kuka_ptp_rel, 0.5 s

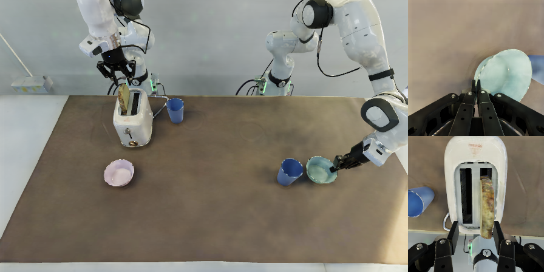R joints 1 -37 5 -139 4 102 2, 353 -348 270, 0 2 -100, 5 -100 -2, 48. L joints -2 24 15 -103 -31 117 28, 621 493 62, 2 -37 -93, 8 -92 37, 4. Camera 1047 -36 891, -58 1 -82, 0 100 1

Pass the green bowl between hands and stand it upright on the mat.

R: PTP_REL {A1 0.01, A2 0.13, A3 0.00, A4 -0.27, A5 0.06, A6 0.40, A7 0.00}
R: GRIP(47.6)
L: PTP_REL {A1 0.05, A2 0.17, A3 -0.05, A4 -0.10, A5 -0.07, A6 0.19, A7 0.13}
L: GRIP(0.0)
